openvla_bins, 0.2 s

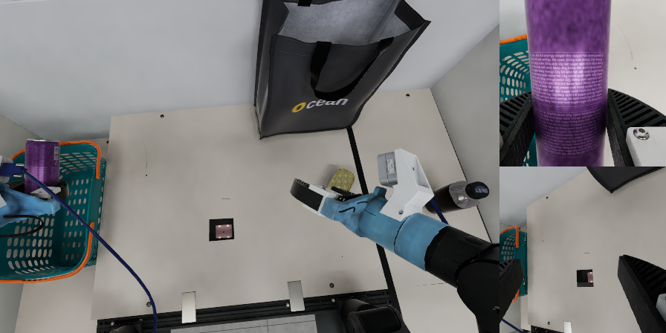R 118 42 434, -50 -28 82, 81 18 56, 89. L -439 42 542, -5 -28 96, 100 7 7, 55. Camera 880, -1 -34 -94

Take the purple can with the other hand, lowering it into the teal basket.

128 128 128 128 128 128 239 87 140 138 121 125 95 130
